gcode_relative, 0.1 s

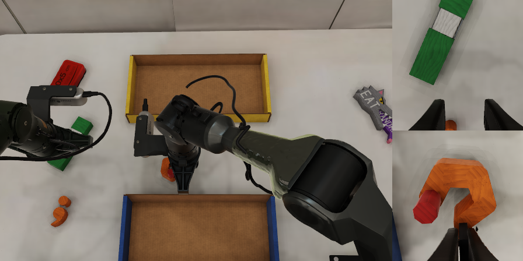R 263 30 60, 0 0 -100, 100 0 0, 6. L 270 271 128, 18 0 -98, -1 -100 0, 29. Camera -9 -11 857, 40 2 -92, 0 -100 -2

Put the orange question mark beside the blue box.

T1 G91 G1 X0.2 Y0.4 Z-2.3 A0.0 B0.0 C0.0 S0.0
T2 G91 G1 X0.0 Y0.0 Z0.0 A0.0 B0.0 C0.0 S30.3
